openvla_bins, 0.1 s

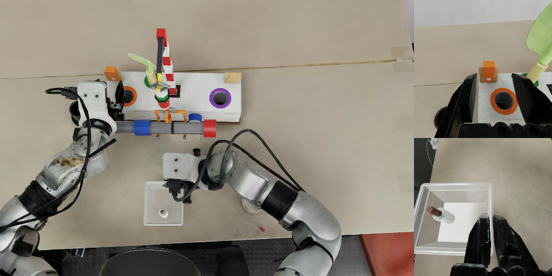R -81 92 879, -75 24 62, 0 -93 36, 5. L -196 -107 847, 5 -79 61, 100 5 -2, 42. Camera 924, 0 -29 -96

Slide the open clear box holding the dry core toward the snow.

128 129 130 128 128 128 0 128 128 128 128 128 128 125
